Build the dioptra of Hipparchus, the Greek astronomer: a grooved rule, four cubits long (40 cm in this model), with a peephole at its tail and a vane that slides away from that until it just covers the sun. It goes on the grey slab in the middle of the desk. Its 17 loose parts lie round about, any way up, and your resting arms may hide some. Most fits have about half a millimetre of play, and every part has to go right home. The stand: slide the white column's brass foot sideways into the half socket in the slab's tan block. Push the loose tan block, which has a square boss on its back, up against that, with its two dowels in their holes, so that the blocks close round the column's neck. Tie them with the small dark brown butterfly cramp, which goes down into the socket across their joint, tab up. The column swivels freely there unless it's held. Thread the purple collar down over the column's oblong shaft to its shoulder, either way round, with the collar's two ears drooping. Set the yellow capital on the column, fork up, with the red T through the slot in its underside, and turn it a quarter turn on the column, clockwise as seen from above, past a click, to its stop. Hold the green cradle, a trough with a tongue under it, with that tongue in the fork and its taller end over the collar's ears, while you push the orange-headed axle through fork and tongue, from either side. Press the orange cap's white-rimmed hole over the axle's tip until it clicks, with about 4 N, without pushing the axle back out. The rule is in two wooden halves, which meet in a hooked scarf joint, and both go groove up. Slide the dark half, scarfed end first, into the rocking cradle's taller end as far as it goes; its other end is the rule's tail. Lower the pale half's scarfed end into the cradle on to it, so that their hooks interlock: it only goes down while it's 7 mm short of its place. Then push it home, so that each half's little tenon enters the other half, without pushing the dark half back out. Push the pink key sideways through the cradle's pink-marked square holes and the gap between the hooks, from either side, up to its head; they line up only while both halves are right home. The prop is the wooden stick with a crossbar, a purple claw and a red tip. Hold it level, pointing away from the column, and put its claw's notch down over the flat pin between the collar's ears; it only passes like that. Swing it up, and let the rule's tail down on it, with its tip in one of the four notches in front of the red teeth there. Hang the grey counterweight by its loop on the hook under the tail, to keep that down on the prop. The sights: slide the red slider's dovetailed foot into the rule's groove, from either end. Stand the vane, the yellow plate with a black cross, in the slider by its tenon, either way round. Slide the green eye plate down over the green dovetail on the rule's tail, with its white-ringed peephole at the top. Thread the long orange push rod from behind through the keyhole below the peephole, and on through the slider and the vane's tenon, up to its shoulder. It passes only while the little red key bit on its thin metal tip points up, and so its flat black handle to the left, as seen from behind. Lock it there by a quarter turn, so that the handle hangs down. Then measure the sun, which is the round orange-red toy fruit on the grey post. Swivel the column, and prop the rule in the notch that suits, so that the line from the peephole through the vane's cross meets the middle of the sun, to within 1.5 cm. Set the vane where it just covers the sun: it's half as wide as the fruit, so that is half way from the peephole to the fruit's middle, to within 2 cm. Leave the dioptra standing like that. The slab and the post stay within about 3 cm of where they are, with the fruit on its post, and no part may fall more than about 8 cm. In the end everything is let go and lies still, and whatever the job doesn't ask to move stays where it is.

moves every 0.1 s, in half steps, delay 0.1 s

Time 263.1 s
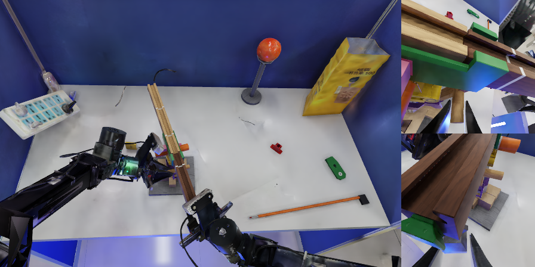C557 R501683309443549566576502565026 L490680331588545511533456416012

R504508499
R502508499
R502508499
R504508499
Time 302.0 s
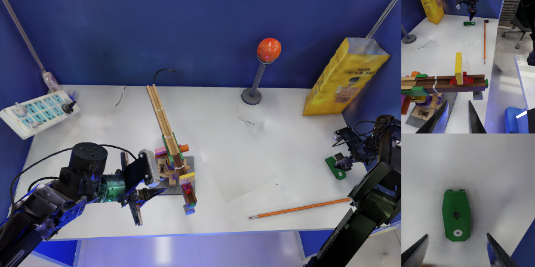C557 R635702355493599509592502540064 L487650310582549530533503406019

R499494496
R499496498
hold
hold
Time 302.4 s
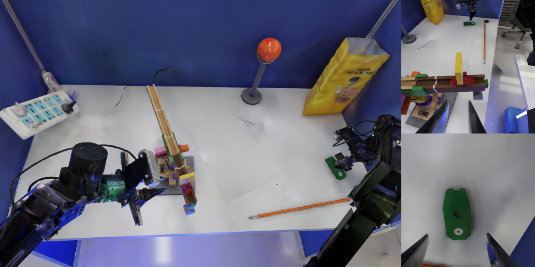C557 R635701354493599509592502540064 L487650310582549530533503406019

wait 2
R499518502
R499538504
R500548506502498501496
R502548509
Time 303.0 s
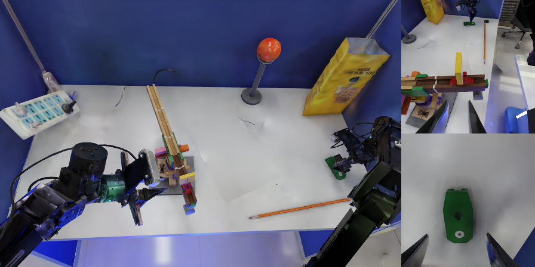C557 R635705354494599509591502540063 L487650310582549530533503406019

R502542509
R500534508
R498522506
R499514504
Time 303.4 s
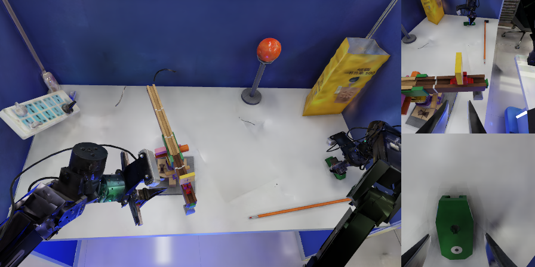C557 R635710355494599509591502541061 L487650310582549530533503406019

R499510504499500502468
R499508502499500502468
R499508502499500502481
R498508499499502502490
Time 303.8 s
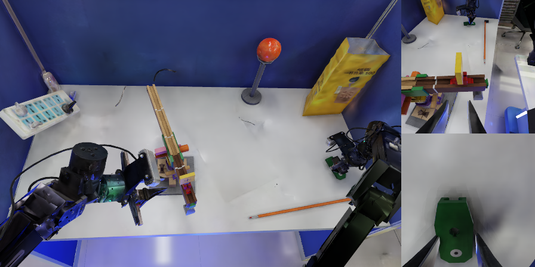C557 R635711355494599509591502541040 L487650310582549530533503406019

R498508499499500502490
R498508501499500502490
R496490501
R492474500
R490460499
R490450499
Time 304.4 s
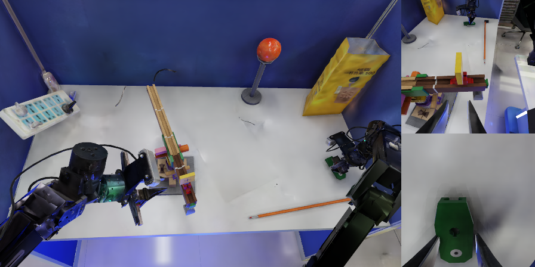C557 R634709355492599508591504541040 L487650310582549530533503406019

R494458500
R498474501
R499486502
R500488500
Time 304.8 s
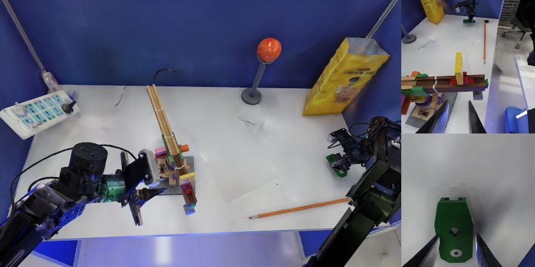C557 R633705355492599508591504541040 L487650310582549530533503406019

R502488501
R502488501
R499488502
R501490502
R500496500
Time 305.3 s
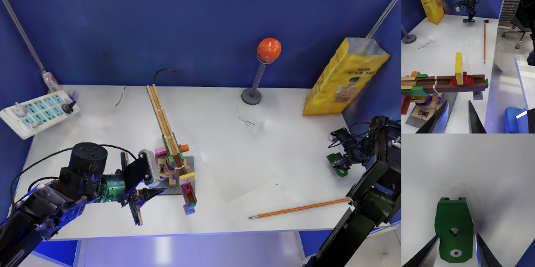C557 R633704355493599509591503541040 L487650310582549530533503406019

hold
hold
hold
hold
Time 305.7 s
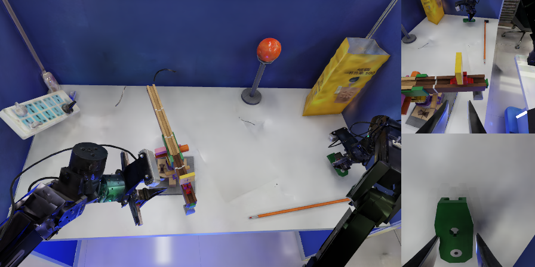C557 R633704355493599509591503541040 L487650310582549530533503406019

R467474519507514492490
R430448540511528484490
R407428554518534482490
R405430547522538483490
R414436531523544486490
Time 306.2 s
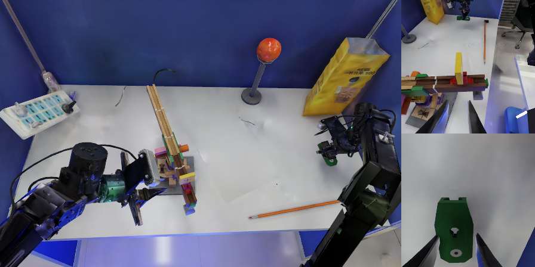C557 R616693362503598518597493525040 L487650310582549530533503406019

R415434527527546487490
R410432521533546493490
R408432516536544498490
R408432508539544503490
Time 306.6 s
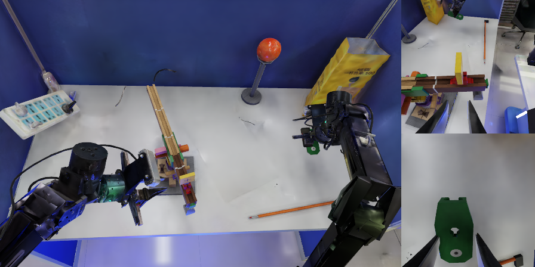C557 R597680366513593533599486498040 L487650310582549530533503406019

R410432502542546506490
R409432492546546514490
R408430487549544519490
R413430478550544527490
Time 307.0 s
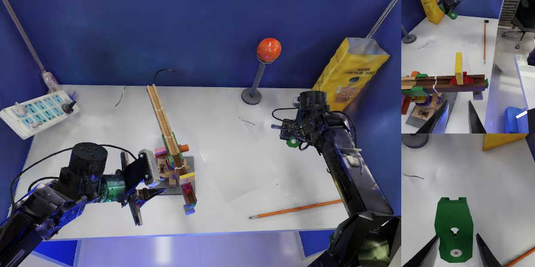C557 R578667364517584552596499471040 L487650310582549530533503406019

R414430473552544534490
R419434464552544543490
R422434460553542547490
R432440455549538554490
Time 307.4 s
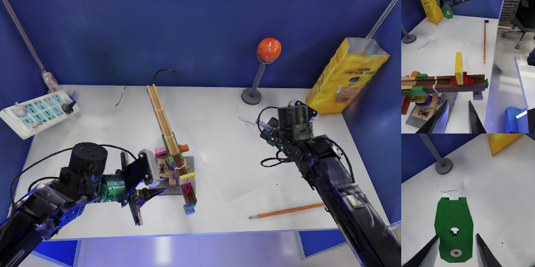C557 R561654355512568572583533455040 L487650310582549530533503406019

R439442453548536558490
R450448452542534562490
R454452451541530566490
R463458449536526569490
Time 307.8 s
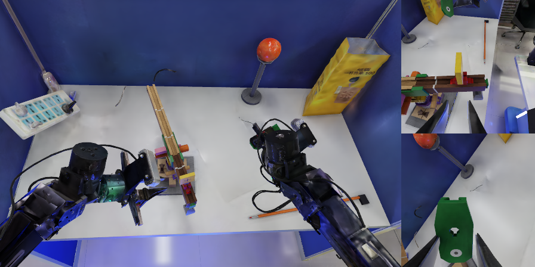C557 R549645344502551586555571456040 L487650310582549530533503406019

R467462449533524570490
R475466449528522573490
R479470450526520574490
R483472451522516575490
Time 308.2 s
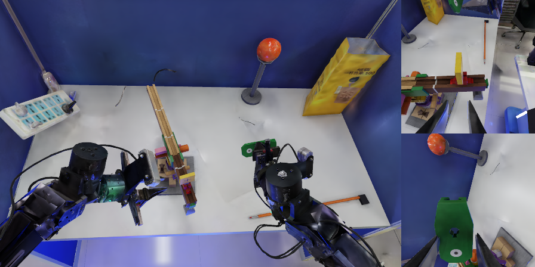C557 R543640332492535593513593467040 L487650310582549530533503406019

R487476452519514577490
R493482454515512577490
R494486457512510579490
R498488458510508580490
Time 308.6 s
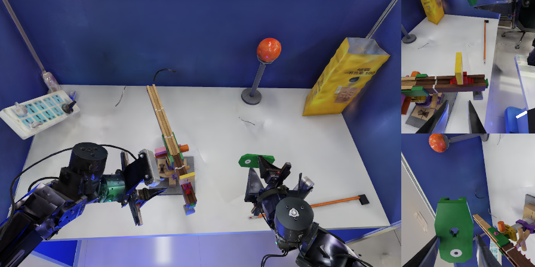C557 R541637321482520596466591475040 L487650310582549530533503406019

R499490460505506581490
R503494463501504582490
R504498466499502581490
R503502468495500580490
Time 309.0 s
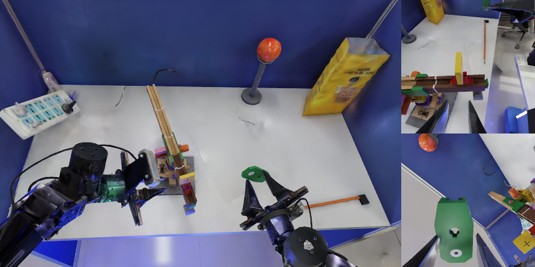C557 R540638313474508596427564475040 L487650310582549530533503406019

R503504470493498579490
R493506473491498579490
R483506474489496580490
R446500480491498566490
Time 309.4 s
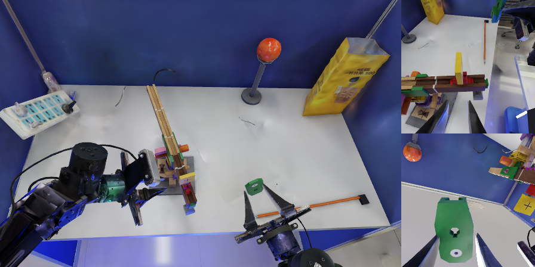C557 R538641307467500594408522468040 L487650310582549530533503406019

R413494485491500552490
R395504481495502532490
R396514480498504520490
R411530478500504515490
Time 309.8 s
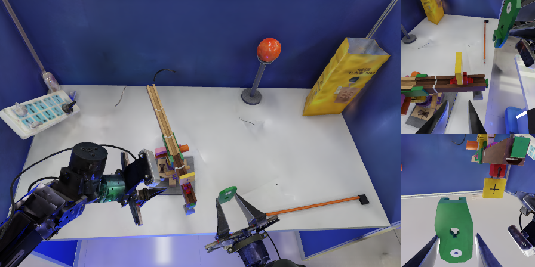C557 R518645303466498594406504466040 L487650310582549530533503406019

R421536477499504512490
R453526497499504510490
R478516517500504506490
R493506517500504506490
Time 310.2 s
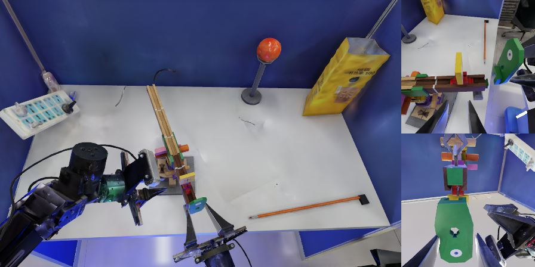C557 R507651301467497594406501467040 L487650310582549530533503406019

R494500507
R498496501
hold
hold
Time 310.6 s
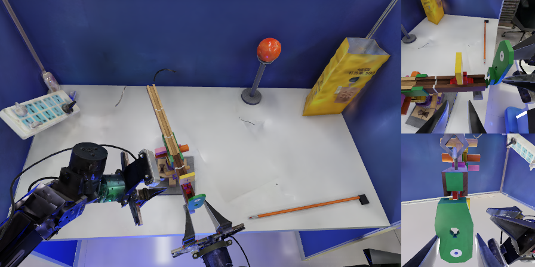C557 R507652302468497595405500468040 L487650310582549530533503406019

hold
hold
hold
hold
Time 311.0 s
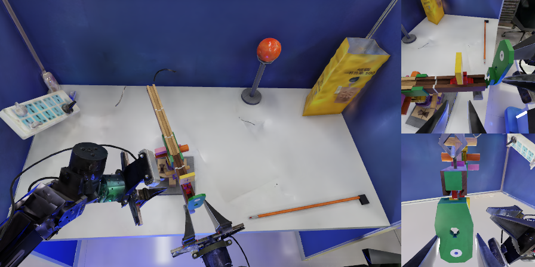C557 R507652302468496595405499468040 L487650310582549530533503406019

hold
R500502500498498499490
R498504499
R496504499
R496502499
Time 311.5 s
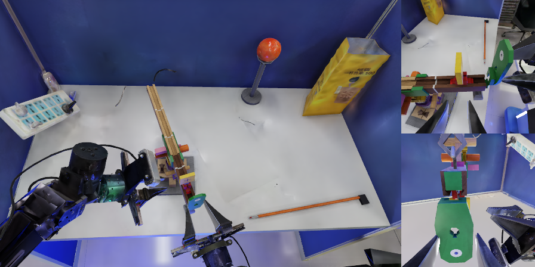C557 R507652302468497595405499468040 L487650310582549530533503406019

hold
hold
hold
hold
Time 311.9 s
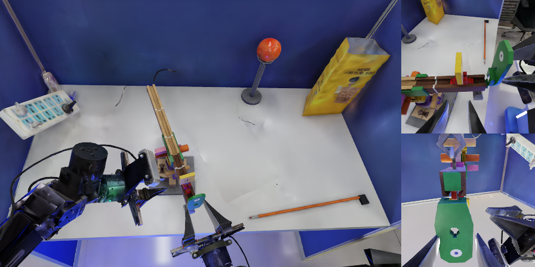C557 R507652302467497595405499467040 L487650310582549530533503406019

hold
hold
hold
R500502500499500498490
hold
